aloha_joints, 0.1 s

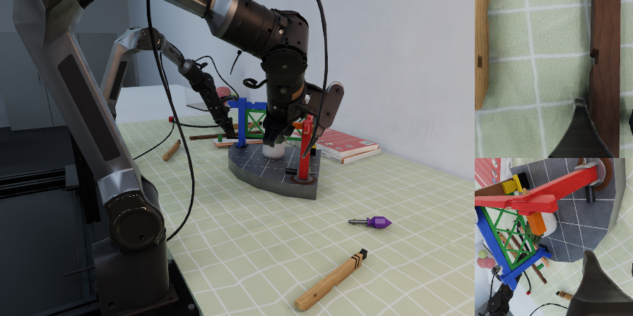R joints -8 74 -47 57 54 13, 302 -188 182, 43 59 -69, -64 -34 -69, 29. L joints 15 117 -73 -27 28 43, 457 381 18, 47 -8 -88, -13 -99 2, 35. Camera -46 -676 337, 42 84 -34, 89 -45 0
[0.267, 2.044, -1.273, -0.479, 0.490, 0.755, 0.35, -0.146, 1.292, -0.812, 0.991, 0.944, 0.236, 0.29]

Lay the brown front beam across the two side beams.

[0.255, 2.063, -1.295, -0.480, 0.459, 0.754, 0.34, -0.146, 1.292, -0.812, 0.991, 0.944, 0.236, 0.30]
